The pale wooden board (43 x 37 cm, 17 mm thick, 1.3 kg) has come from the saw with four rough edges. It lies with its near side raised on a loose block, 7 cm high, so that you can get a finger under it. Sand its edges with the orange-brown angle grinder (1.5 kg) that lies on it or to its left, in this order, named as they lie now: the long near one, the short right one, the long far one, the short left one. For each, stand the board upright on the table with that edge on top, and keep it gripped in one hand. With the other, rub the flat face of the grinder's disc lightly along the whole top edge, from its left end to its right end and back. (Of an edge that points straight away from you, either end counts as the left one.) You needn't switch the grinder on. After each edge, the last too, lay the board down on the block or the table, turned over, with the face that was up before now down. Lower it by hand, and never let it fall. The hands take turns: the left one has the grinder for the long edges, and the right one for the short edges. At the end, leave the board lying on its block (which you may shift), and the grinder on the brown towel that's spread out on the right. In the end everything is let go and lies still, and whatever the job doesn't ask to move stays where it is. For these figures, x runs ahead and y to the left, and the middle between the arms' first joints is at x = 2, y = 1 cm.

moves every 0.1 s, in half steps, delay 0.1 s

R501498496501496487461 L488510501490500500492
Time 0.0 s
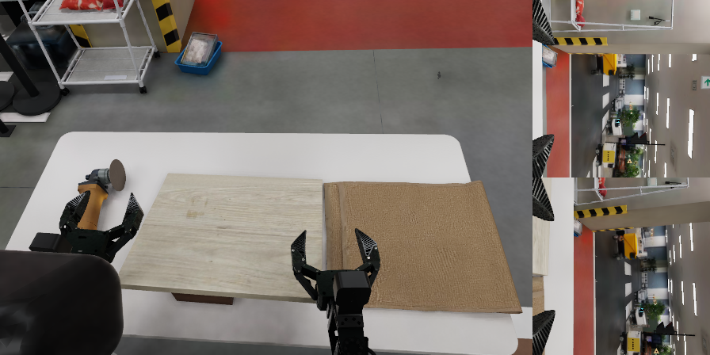C553 R519672350498510599600504502094e504652201 L409666374512496599599498488094e377662227

R500496492503494477461 L474520504477502499492
R501498487503492470466e572482483 L462522505471502500493e437488512
R501498485503490467482e591476483 L456522504469502501500e427488523
R494500485502488463500 L456520506469504501500
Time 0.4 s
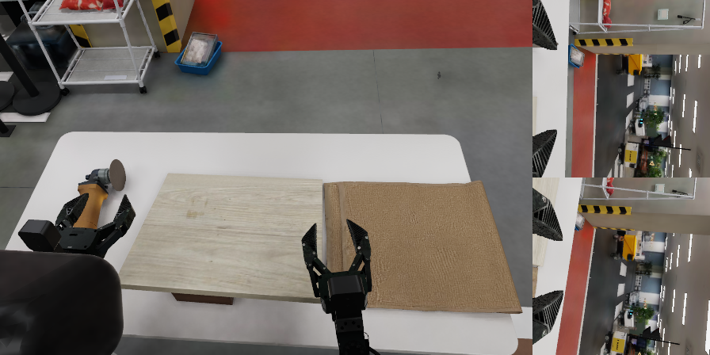C553 R520670349495508600599486506057e512650199 L404673374513515598599494488086e371661228

R496498484504488464500 L455516508469502501500
R501500485505488466500e570472494 L451516509469500501500
R505502485504488464500e575470495 L449516512469500501500e470504556
R496506484504486464500 L449518512469500501500e470504566
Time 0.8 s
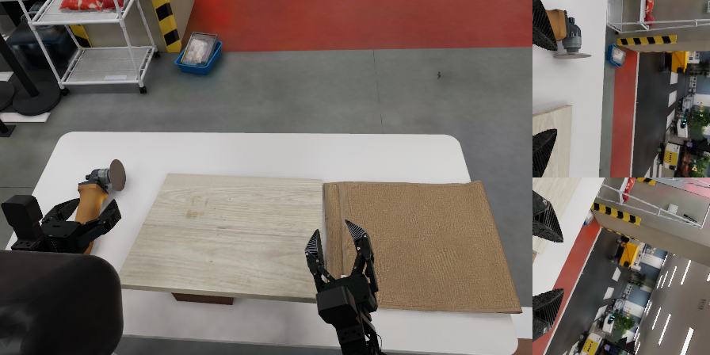C553 R519669346489506599591460513055e525645197 L396680375516540590599490487086e365661235

R502506483506486466500 L448516514470500503500
R504508483507484468500 L448520514470500503500
R507510484507484468500 L446518515470498503500
R507514484507484468500 L446522515467498501500
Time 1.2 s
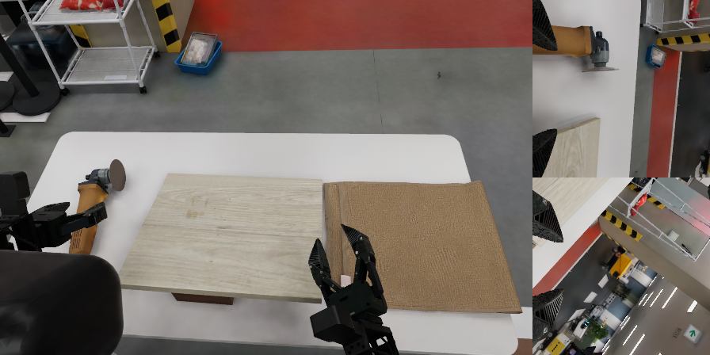C553 R518669343479505598576438520055e534641198 L387687375516561577599488489086e361661251

R506516482507482468500 L450520516469498499500e486486598
R506520482507478470500 L450520516469498499500e474474594
R506522482510478471500 L445526513467498501500
R509526484510476473500 L450526514466498502500
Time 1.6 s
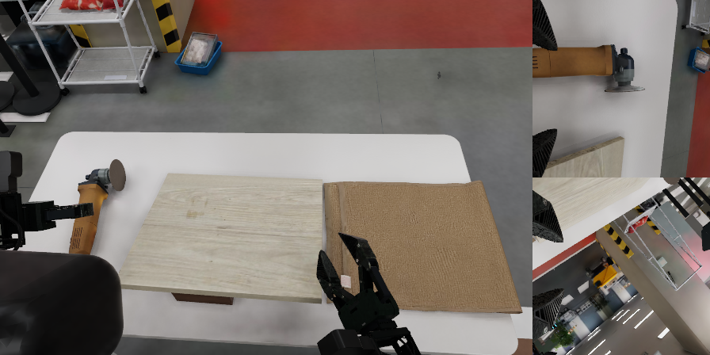C553 R518672339465505594556421525055e543638201 L378693376516578560599485492086e357658270

R507528484509474475500 L451532509464500502500e433428575
R509532486509472477500 L452534507464500502500e444424570
R507534484510472479500 L450534505464498502500
R507538484508470482500 L470520505480498503500
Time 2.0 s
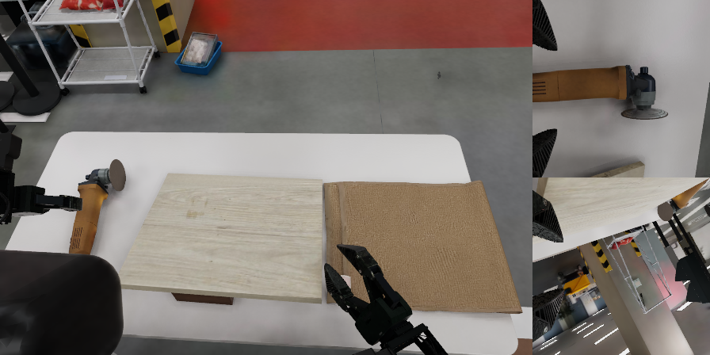C553 R519678335448505585535411528055e552636209 L369699377516591538599484496086e346645284

R504540483509468484500 L491504504
R507544486509468486500 Le474478494
R505546487508466488500 Le465470492
R506542490506468490500 L493502497
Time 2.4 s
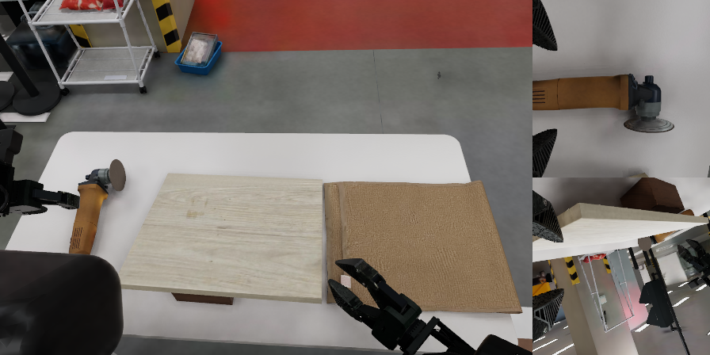C553 R518687330429507570518406528055e560637223 L366700378515593533599484498086e343639288

R507534496505474495500 L504500499
R505528497503480495500
R502514502502490498500 Le468468493
R502510500502490500500 Le463462492
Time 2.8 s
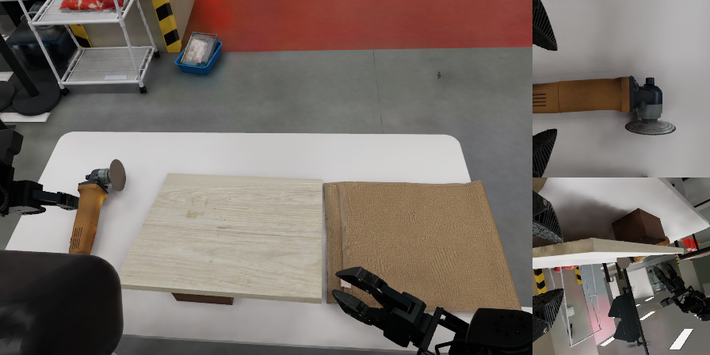C553 R519693328418509557509404527055e562638238 L367700378515593533599484498086e341638288

R501516494502488498500 L493504495
R502514500502490498500 L503502497
R500514498502490498500e508490535
R499514496502490498500e508490535 Le474470496
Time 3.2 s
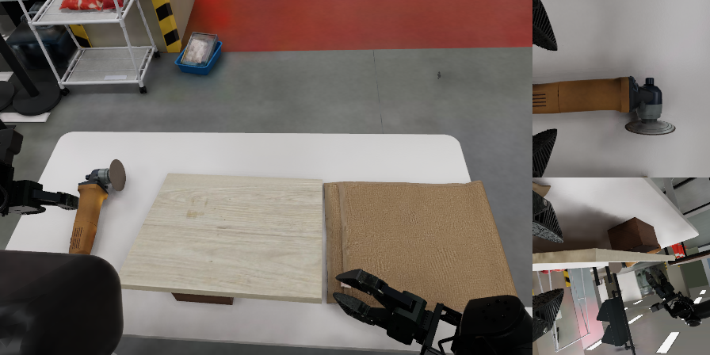C553 R519696327414509550506404526055e563638244 L366700378515593533599485498086e338634287

R501518494500488498500 Le474466496
R499514496500490498500 L495502497
R498504502
hold
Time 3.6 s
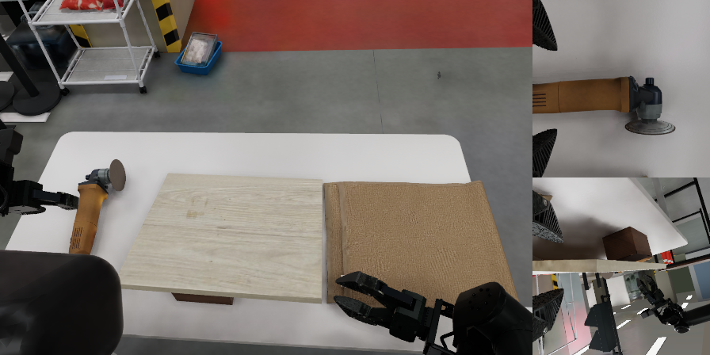C553 R519699326411510544502403526055e564637250 L366700378515593533599485498086e335631287

hold
hold
hold
hold
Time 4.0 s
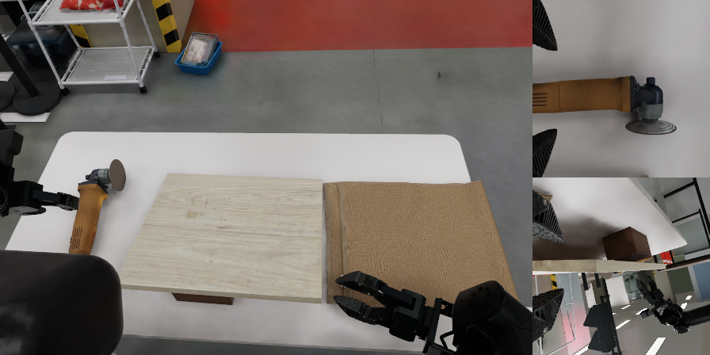C553 R519699326411510544502403526055e564637250 L366700378515593533599485498086e335630287

hold
hold
L505524505502500502500
L514546507505498503500
L521562503
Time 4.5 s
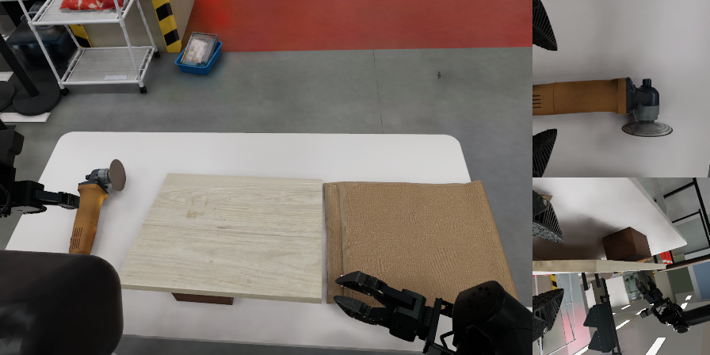C553 R519699326411510544502403526055e564637250 L366703379514593535599486498086e335631287

L518560506
L510552508500500502500
L505528505
L505524503
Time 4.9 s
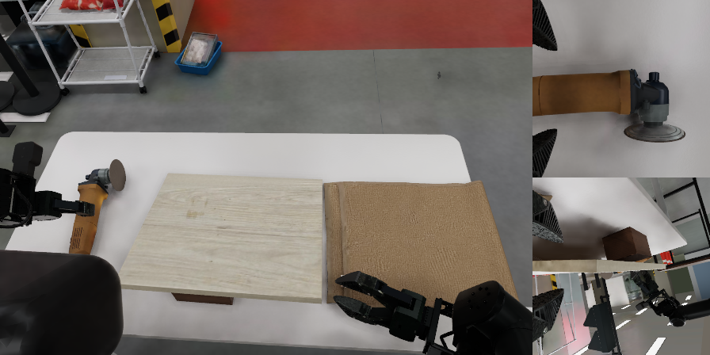C553 R519699326411510544502403526055e564637250 L369713381513592537599487498086e339635287

L501526506
L505526505
L503520505
L501518506
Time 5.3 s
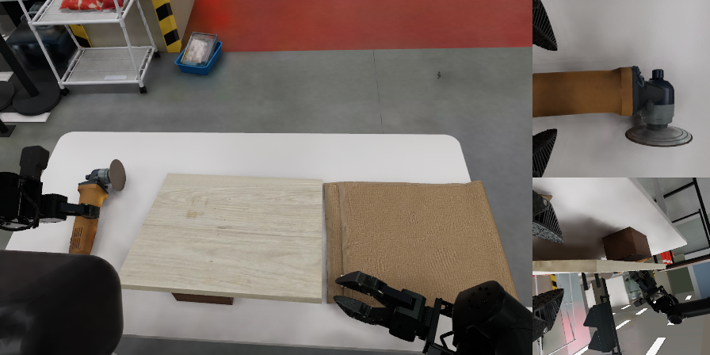C553 R519699326411510544502403526055e564637250 L370717382513592536599487498086e340636288

L501516506
L501514504
L503516503
L501512504
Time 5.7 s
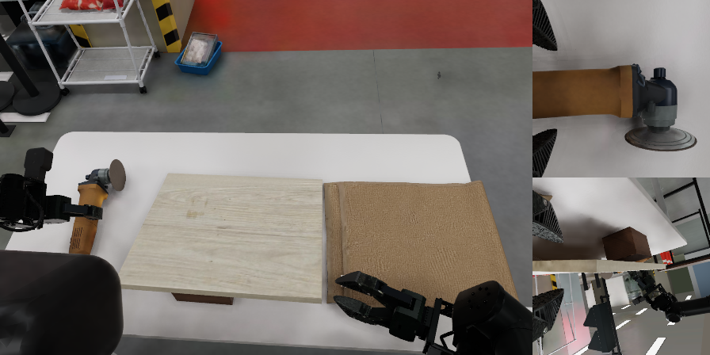C553 R519699326411510544502403526055e564637250 L370720383513592536599487498086e342637289

L502508502500498500460
L500504500500498500460
L500504498500500500460
L500502498498500500460
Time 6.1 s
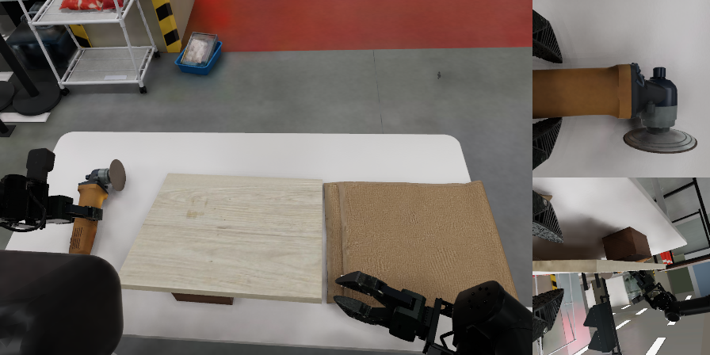C553 R519699326411510544502403526055e564637250 L371721384513592537599487498057e342637290

L491504498498500500460
L491504498498500500460
L493504497500498502460
L493504497
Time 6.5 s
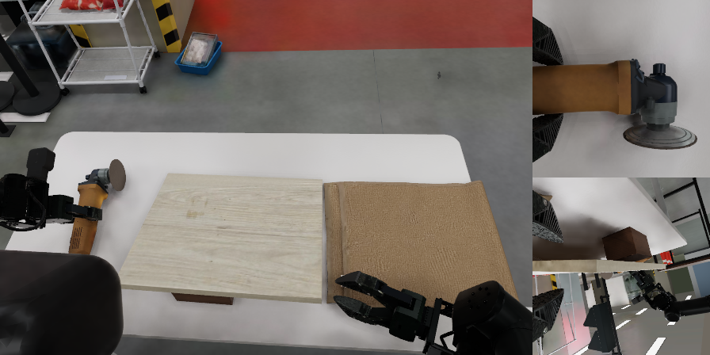C553 R519699326411510544502403526055e564637250 L372721384514592536599486498051e342637290

L493504497
L493504497
L493504497
L493504497
L493504497
L493504497
L493504497
L486500501500508510490
L479498505503516520490
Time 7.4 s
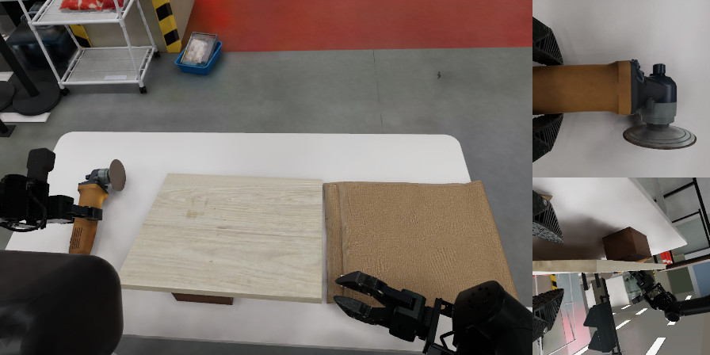C553 R519699326411510544502403526055e564637250 L372721384513592537599487497051e342637290

L472490511500522527490
L470484513497524530490
L500500500500500500490
L500500500500500500490
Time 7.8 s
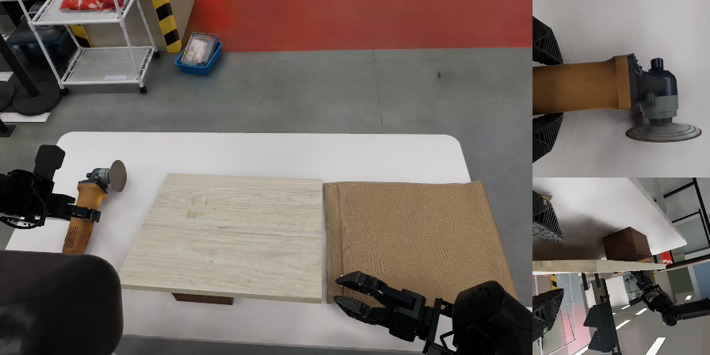C553 R519699326411510544502403526055e564637250 L369720385507593536599498488052e343635293

L495502497497510507490
L498498498497506507490
hold
hold
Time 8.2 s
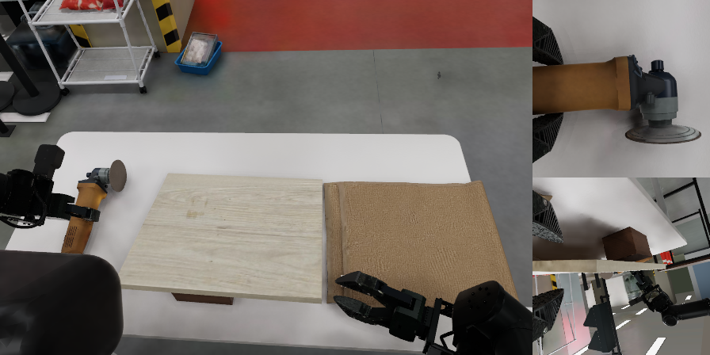C553 R519699326411510544502403526055e564637250 L369720385506593535599499486052e343635293

hold
L495494503502510508490
L489488507504518518490
L484482512501522524490
L486478518500524527490
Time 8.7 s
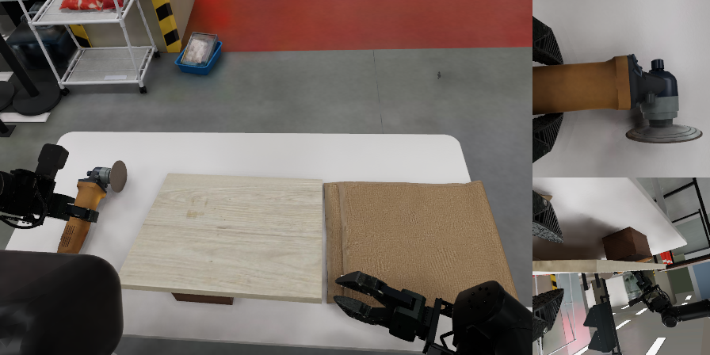C553 R519699326411510544502403526055e564637250 L367720386501593536597508478052e343634295

L489472525502526526490
L495468530502526526490
L498466529504526526490
L501468531506528525490
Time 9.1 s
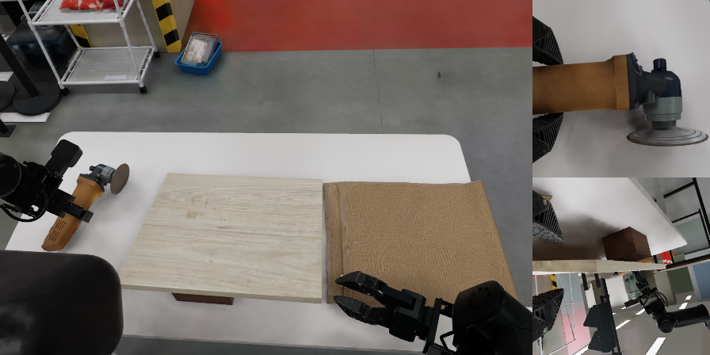C553 R519699326411510544502403526055e564637250 L362717388488593535588527461052e344630300

Re507490505 L503472530509528522490
Re509488504 L504476528513528522490
R502504498 L504480526517528519490e478478495
L506482525519528518490e475478489
